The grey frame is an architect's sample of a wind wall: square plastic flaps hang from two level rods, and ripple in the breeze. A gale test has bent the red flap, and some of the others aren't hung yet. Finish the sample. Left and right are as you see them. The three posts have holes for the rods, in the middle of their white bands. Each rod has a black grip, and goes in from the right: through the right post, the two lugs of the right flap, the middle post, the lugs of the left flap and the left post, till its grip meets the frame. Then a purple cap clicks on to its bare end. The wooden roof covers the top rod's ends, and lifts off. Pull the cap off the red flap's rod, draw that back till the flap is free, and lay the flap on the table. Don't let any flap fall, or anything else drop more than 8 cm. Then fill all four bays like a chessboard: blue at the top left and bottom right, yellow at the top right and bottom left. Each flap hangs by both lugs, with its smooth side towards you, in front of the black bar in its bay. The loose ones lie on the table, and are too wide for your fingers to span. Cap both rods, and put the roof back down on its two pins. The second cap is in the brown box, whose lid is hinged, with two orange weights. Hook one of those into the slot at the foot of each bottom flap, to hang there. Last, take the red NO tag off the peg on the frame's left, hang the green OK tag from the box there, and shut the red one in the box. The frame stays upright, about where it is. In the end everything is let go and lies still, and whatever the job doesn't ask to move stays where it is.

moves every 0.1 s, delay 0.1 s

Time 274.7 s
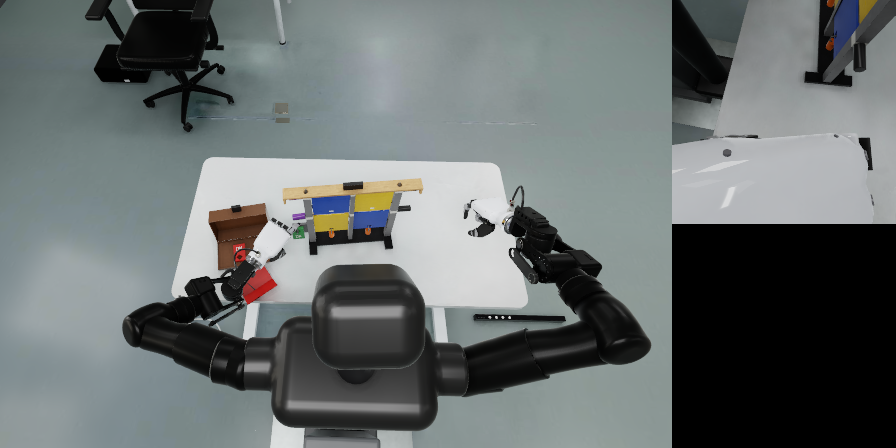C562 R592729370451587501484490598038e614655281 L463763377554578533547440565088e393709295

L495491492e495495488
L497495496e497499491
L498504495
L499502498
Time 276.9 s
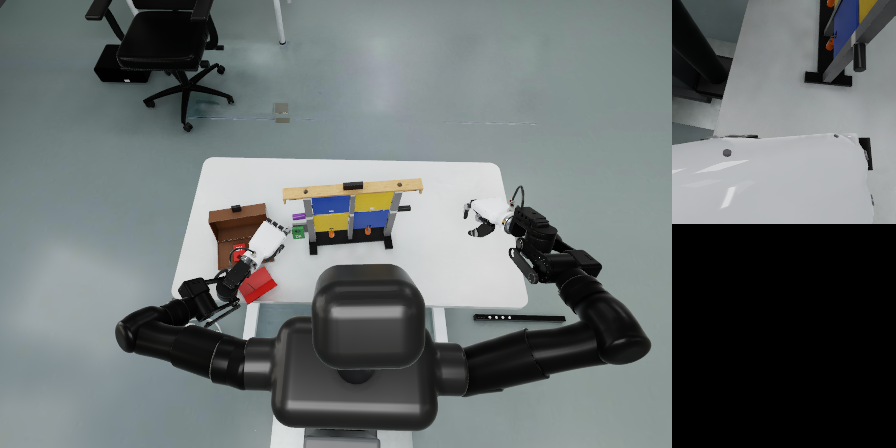C562 R592729370451587501484490598038e614655281 L458763378549582531548445569039e391706293

L447503546489486511500e504489515
L444493546488484508500e504487516
L447484542488484504500e505485516
L455475536488485500500e505485515
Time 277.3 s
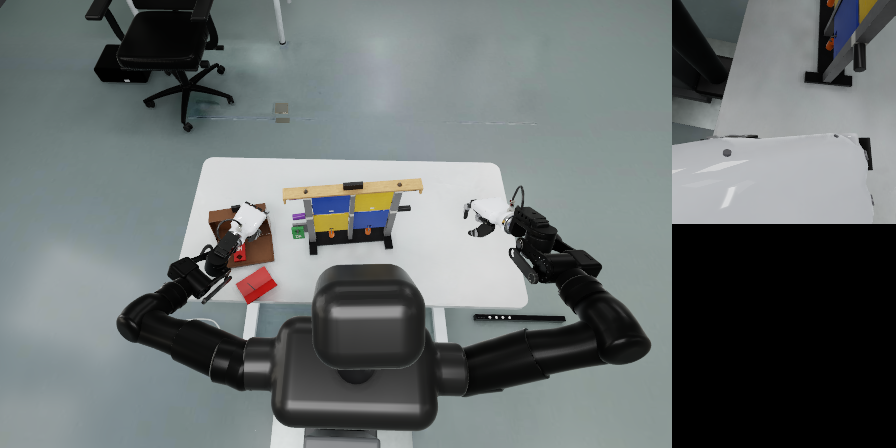C562 R592729370451587501484490598038e614655281 L433766396531593521535469588039e393702299

L465470528489487496500e505485513
L478468520491490493500e504486511
L488472514494493493500e503489508
L495479509497496495500e502493505
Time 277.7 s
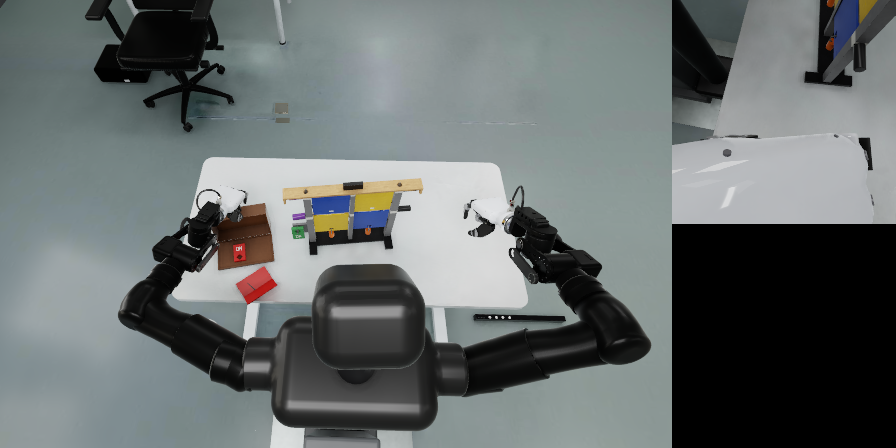C562 R592729370451587501484490598038e614655281 L422756403536593511519481596039e394697303

L499489505499498497500e501497502
L501495502
L501498501
L502498501
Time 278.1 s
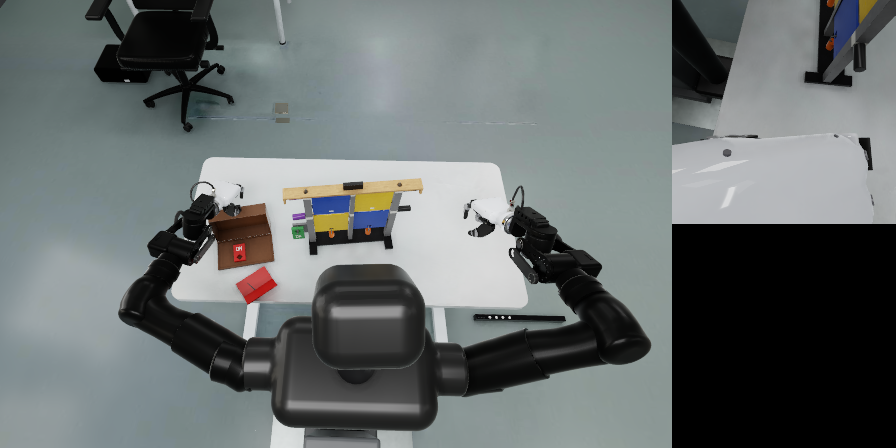C562 R592729370451587501484490598038e614655281 L421754404538592511517482597039e395696304

L502498501
L502498501
L501498501
L501498501
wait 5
L498501501499499500500e501500501
L493505503496496498500e503502506
L487510506492492495500e507505511
L483514508489489492500e510507516
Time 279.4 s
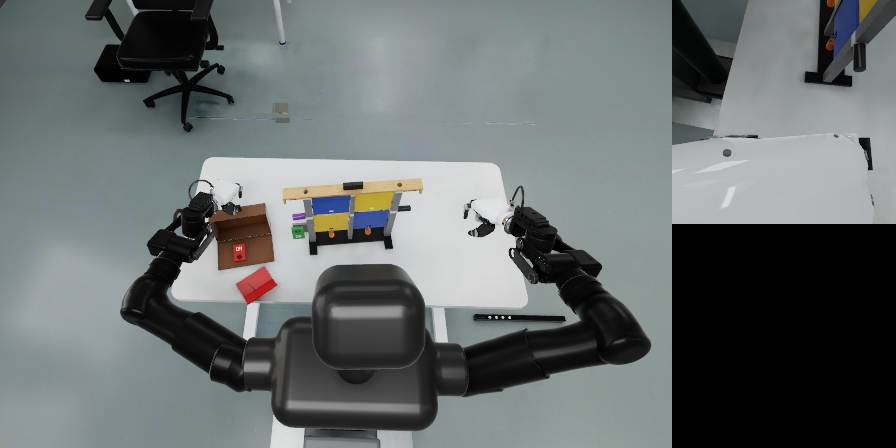C562 R592729370451587501484490598038e614655281 L419755405540591509512486598039e396696306

L486514508487488490500e514507520
L490512507487488488500e516507521
L496510505488489487500e516506520
L500507504490490488500e515505518
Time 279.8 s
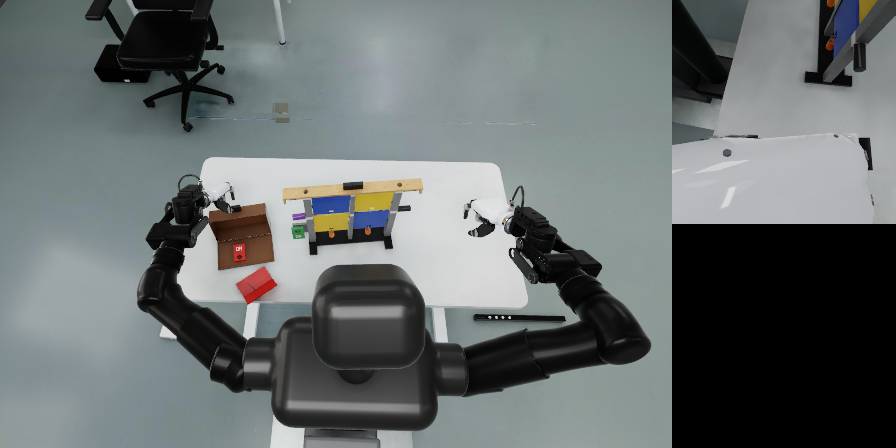C562 R592729370451587501484490598038e614655281 L413760407553585500494503600039e400699313

L504504503492493490500e513504514
L504501502495496493500e509502509
L503500501498498497500e504501504
hold
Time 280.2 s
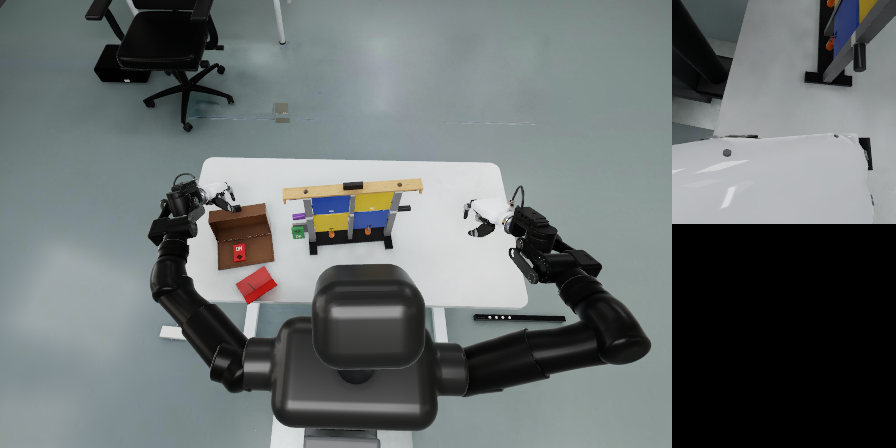C562 R592729370451587501484490598038e614655281 L414762408564577498486514598039e405700318

hold
hold
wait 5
L500506499
L500512498
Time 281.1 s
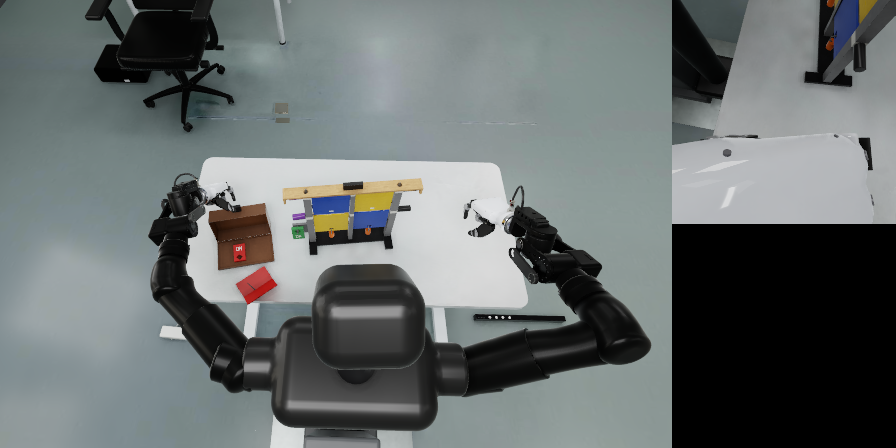C562 R592729370451587501484490598038e614655281 L414762408564577498486515598039e405700318

L500515497
L502515496
L502507492501502501500
L502498488
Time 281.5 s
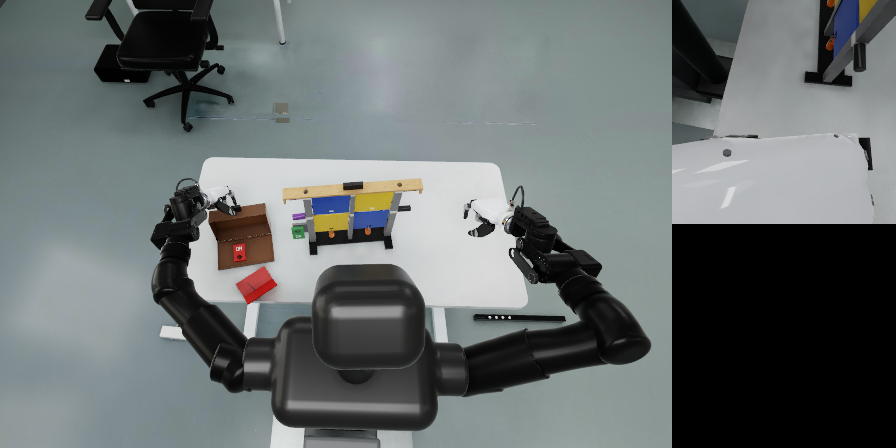C562 R592729370451587501484490598038e614655281 L414767406563577498486514598039e404702316

L499493487501502501500
L497493487501502502500
L498494487501502502500
L498495486501502502500
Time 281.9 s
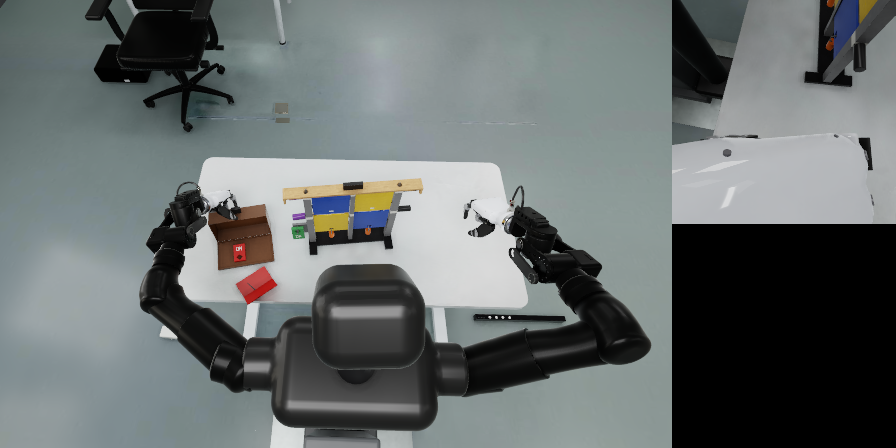C562 R592729370451587501484490598038e614655281 L416765401562578496490513599039e399700311

L499496486
L499496485501502502500
L499497485501502502500
L499497485501502501500
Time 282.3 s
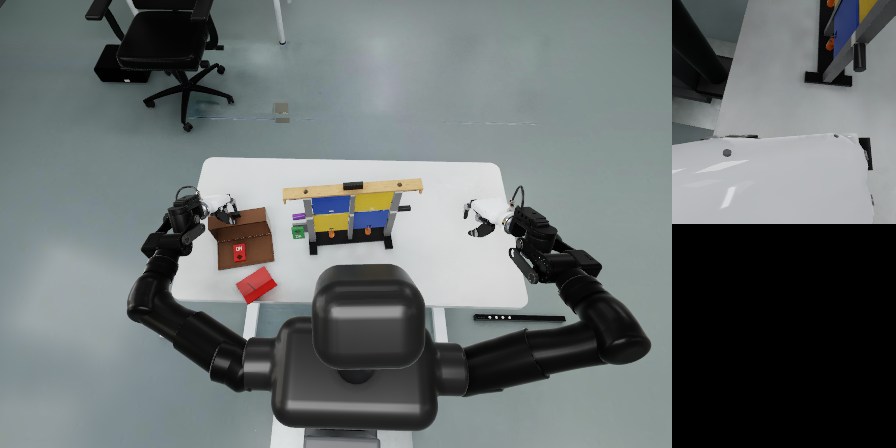C562 R592729370451587501484490598038e614655281 L417763395560580496492511599039e395698305

L499498485501502501500
L499499485501502502500
L499500485501502502500
L499500484501502502500
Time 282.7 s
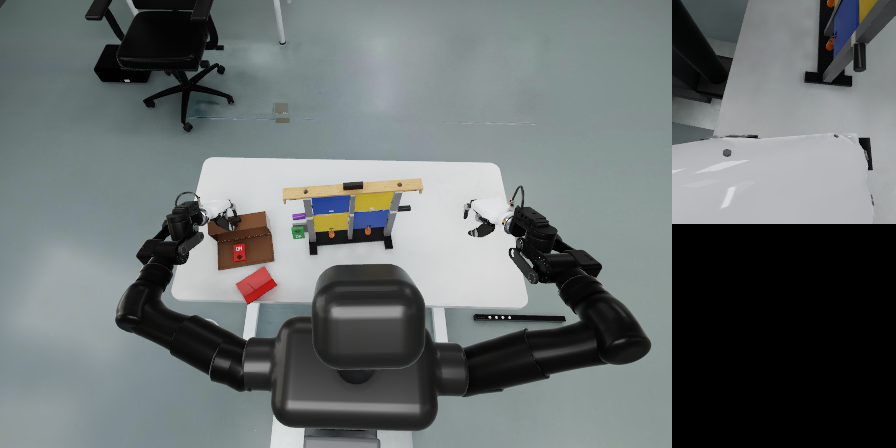C562 R592729370451587501484490598038e614655281 L417762390559581495495509599039e393695300

L499500485
L499501485501502501500
L499502485501502502500
L499504484501502502500
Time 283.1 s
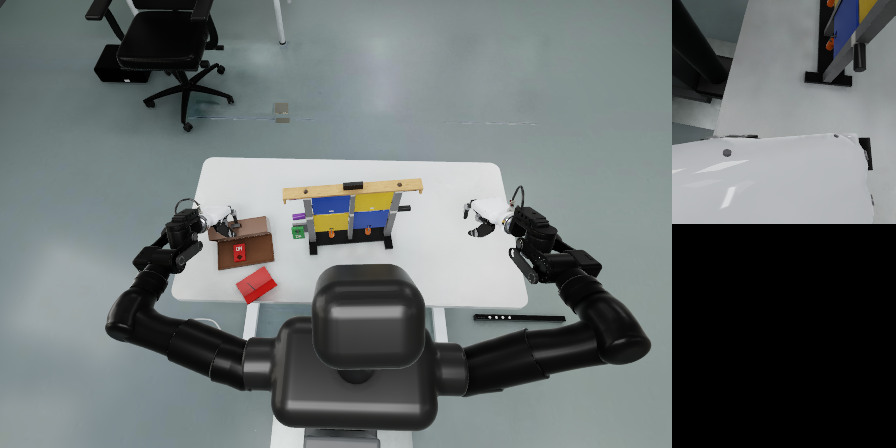C562 R592729370451587501484490598038e614655281 L418762385558582495498507600039e391693296

L499505484501502502500
L499505484500502502500
L499506484500502502500
L499506485501502502500
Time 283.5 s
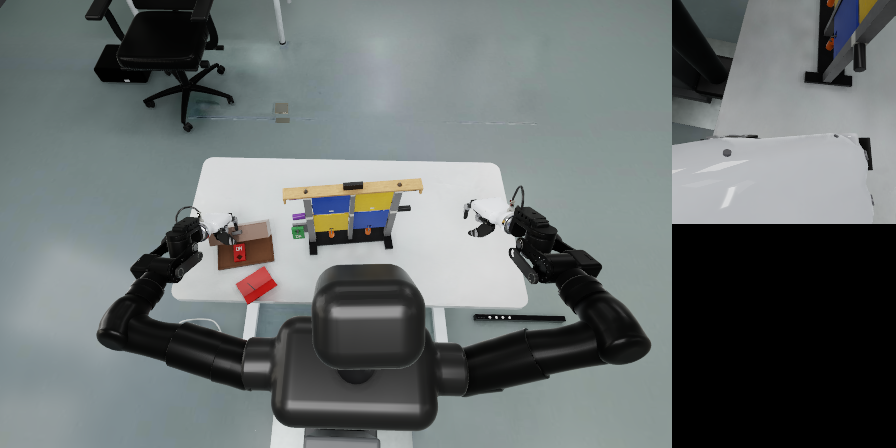C562 R592729370451587501484490598038e614655281 L419763378556583495501506600039e390690291

L499507485501502501500
L500508485500502501500
L500508485500502502500
L500508486501502502500
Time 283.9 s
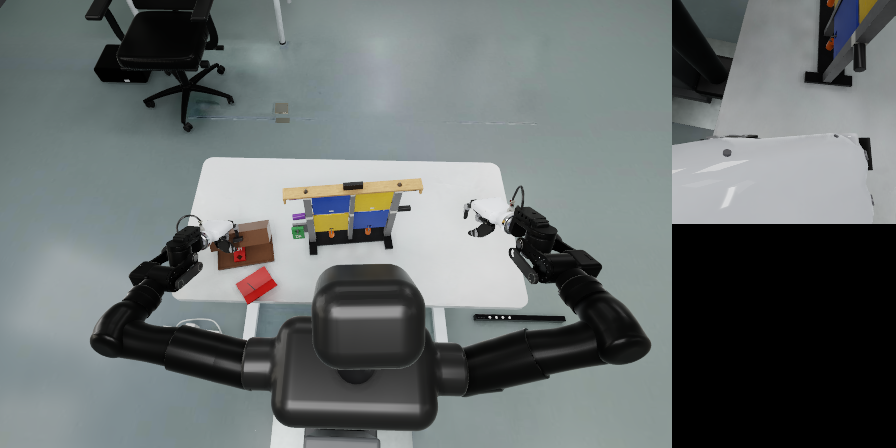C562 R592729370451587501484490598038e614655281 L419766373554584494504504600039e389689287

L499509487501502502500
L499510487500502502500
L500510487500503501500
L500510487501503501500
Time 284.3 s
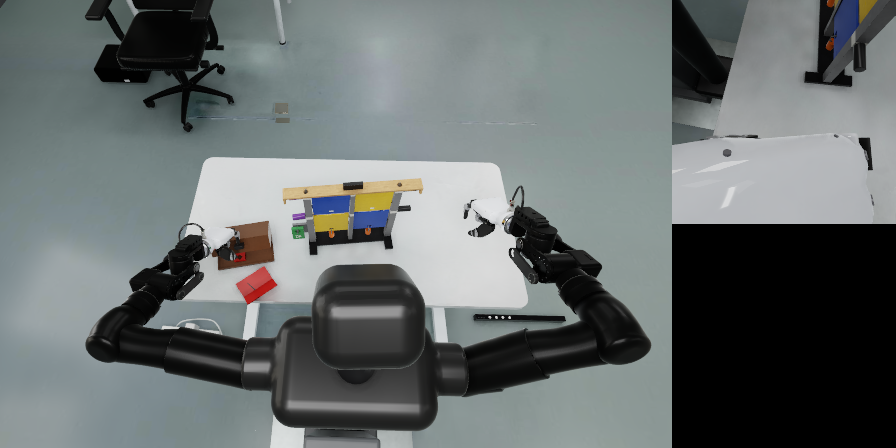C562 R592729370451587501484490598038e614655281 L420769369552585494507503600039e389688285

L500511488
L500512488500502502500
L500512489501502502500
L501512489501502501500
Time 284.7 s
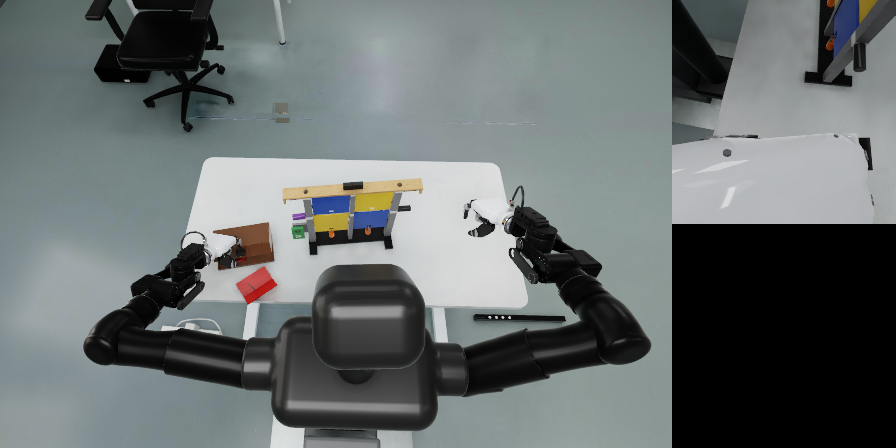C562 R592729370451587501484490598038e614655281 L420773364551586493510502599039e388687284

L500512489500502501500
L500513491500503502500
L501513492501503502500
L502509494
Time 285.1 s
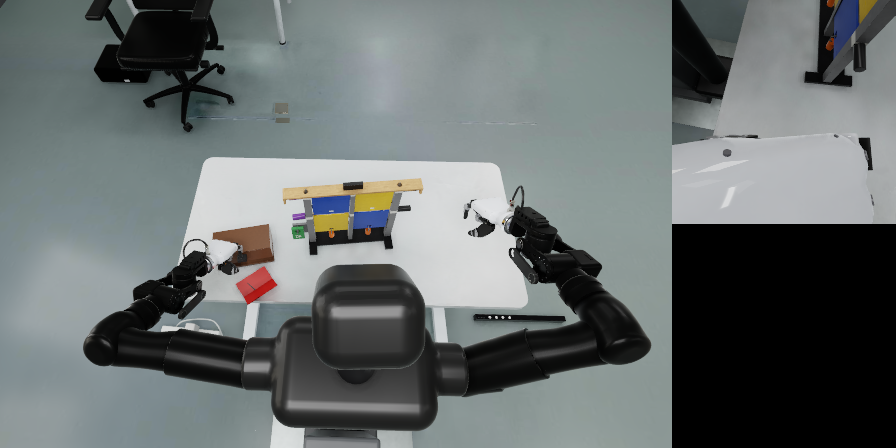C562 R592729370451587501484490598038e614655281 L420778361548588493514500599039e388688284

L501509495
L501510495501502500500
L500508496
L500507496
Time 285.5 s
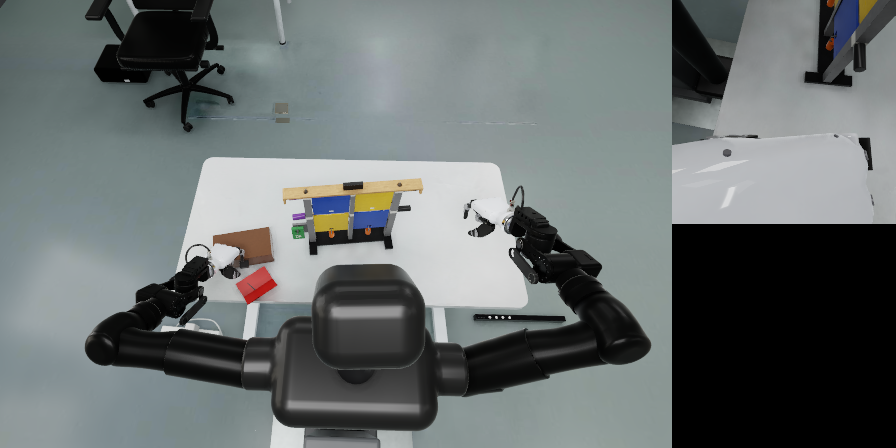C562 R592729370451587501484490598038e614655281 L421780359548588493516500599039e388689284

L500508497500501501500
L500509497
L500499497
L499491496
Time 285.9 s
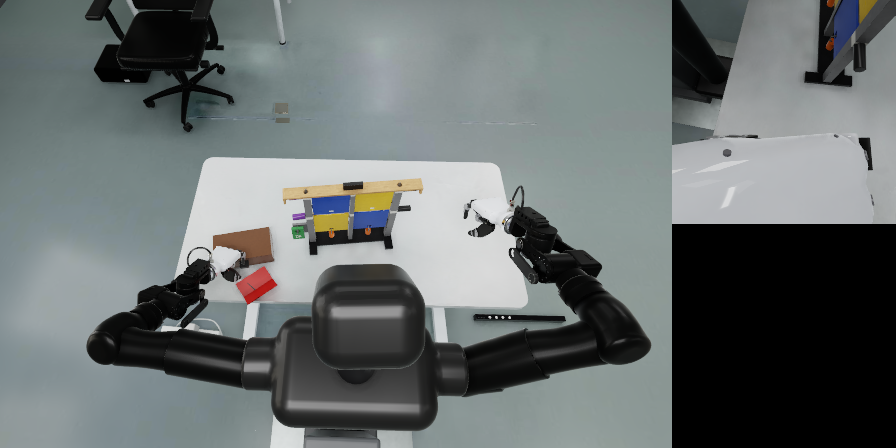C562 R592729370451587501484490598038e614655281 L421783358547588492517500599039e388689284

L499486496
L499484498501501501500
L500485498
L499491500
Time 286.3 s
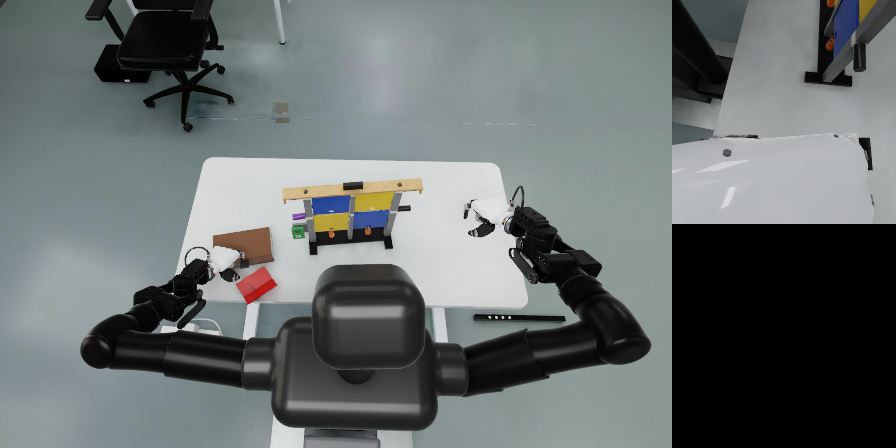C562 R592729370451587501484490598038e614655281 L421778356547588492517500599039e388686282

L499496501
hold
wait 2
L497494500e501494497
L489479496500502502500e502482490
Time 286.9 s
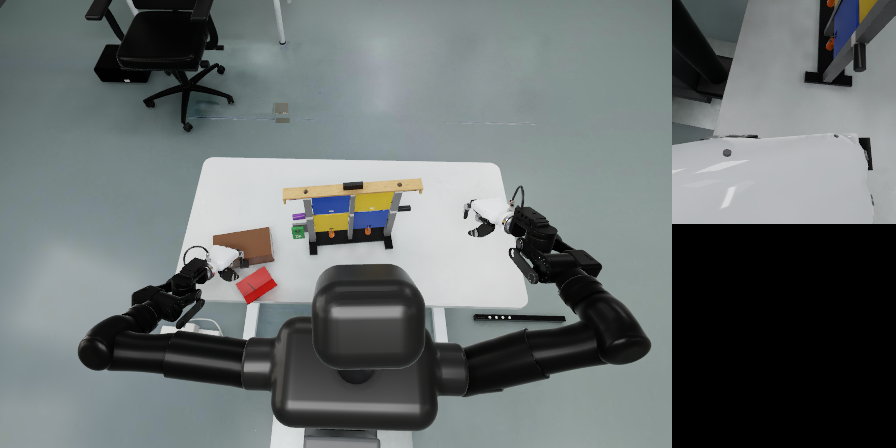C562 R592729370451587501484490598038e614655281 L421776356547588492517500598039e389682279

L479461491500502504500e505469478
L474447489501501503500e509463465
L475446484502499501500e511468458
L481452484503497499500e512478458
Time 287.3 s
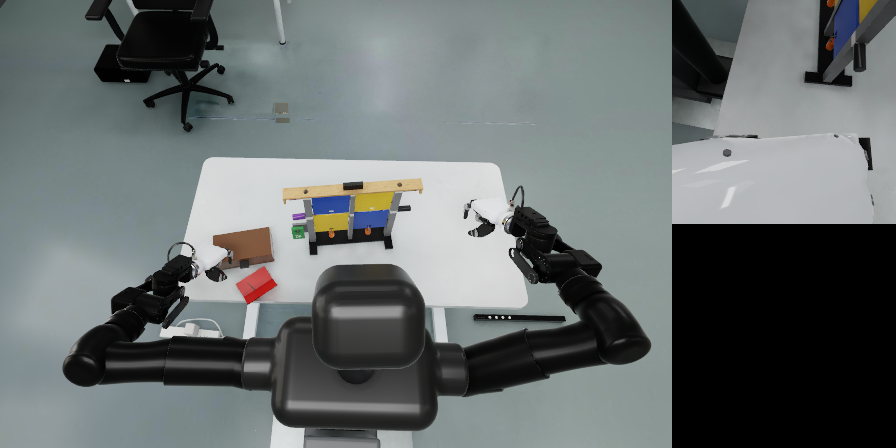C562 R592729370451587501484490598039e614655281 L413760348545589488520503598039e391673271

L490464493504497498500e509488469
L495483499503498499500e504496486
L498496500
hold
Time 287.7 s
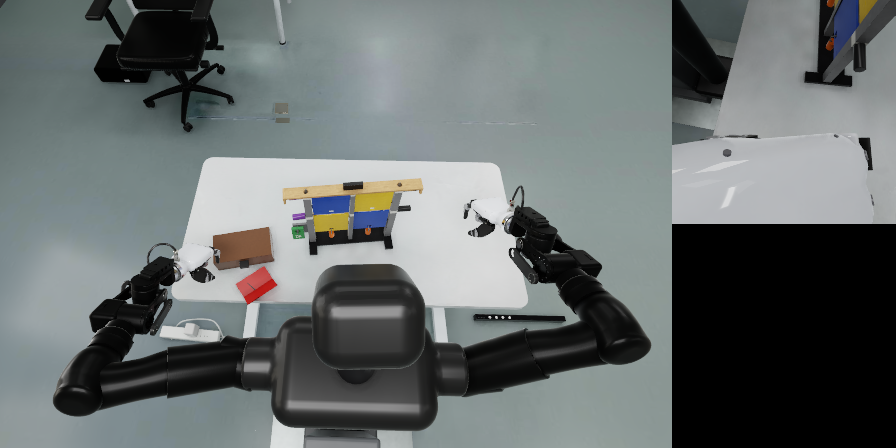C562 R592729370451587501484490598039e614655281 L411752346547588492517500599039e394669262

hold
hold
hold
hold
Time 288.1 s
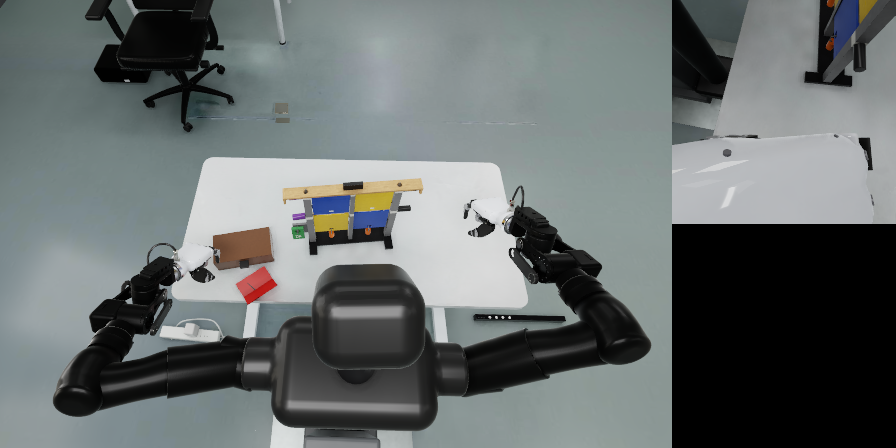C562 R592729370451587501484490598039e614655281 L411751346547588492517500599039e394669262

hold
hold
hold
hold
